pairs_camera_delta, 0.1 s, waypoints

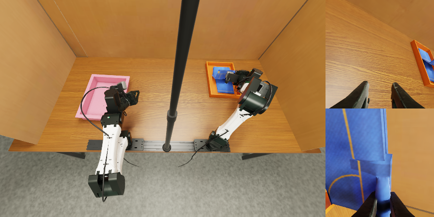R 509 -249 934, 5 -66 75, 7 -75 -66, 12. L -150 -89 760, 42 -56 71, 80 -14 -58, 25. Camera 854, 2 -46 -89

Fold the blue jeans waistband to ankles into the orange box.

R: position x=-5 y=+44 z=+4 rotation rx=+2.0 ry=+1.0 rz=-2.1 grip=-12 | L: position x=+0 y=+0 z=+0 rotation rx=-0.4 ry=+0.0 rz=-0.1 grip=+1
